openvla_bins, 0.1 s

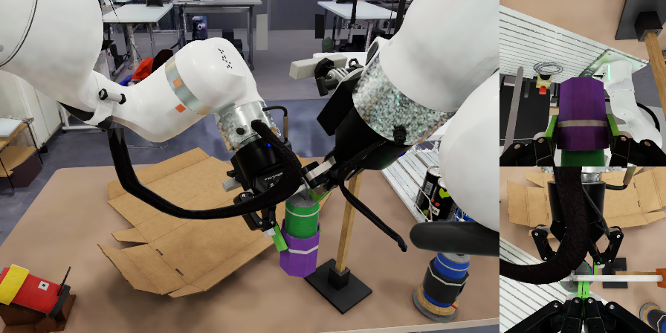R 96 34 492, -28 52 80, 83 -29 48, 0. L 76 110 548, 41 90 -17, 84 -29 46, 58. Camera 564, 0 -86 -52

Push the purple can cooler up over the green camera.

128 128 128 128 128 128 0 128 125 126 128 128 128 52
